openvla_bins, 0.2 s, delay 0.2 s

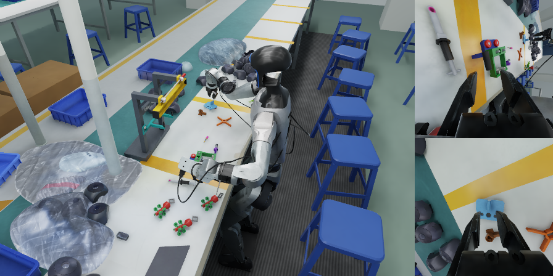R 26 -230 1592, 2 52 85, 71 59 -38, 25. L -29 123 1148, -13 1 99, 37 -93 5, 37. Camera 893, 0 -78 -63

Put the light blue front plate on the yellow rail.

128 128 128 128 128 128 73 128 128 128 128 128 128 116
